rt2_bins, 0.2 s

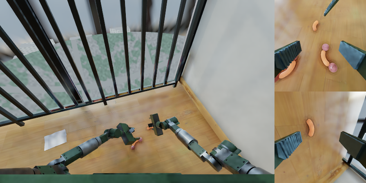R 626 -126 112, 47 15 -87, 83 25 49, 86. L 535 13 119, 29 -59 -75, -87 -48 5, 86. Base. Camera 143 2 1121, 63 0 -77, 0 -100 0

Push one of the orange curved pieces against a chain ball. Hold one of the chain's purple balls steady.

0 128 128 128 128 128 128 1 119 118 119 131 125 115 1 128 128 128
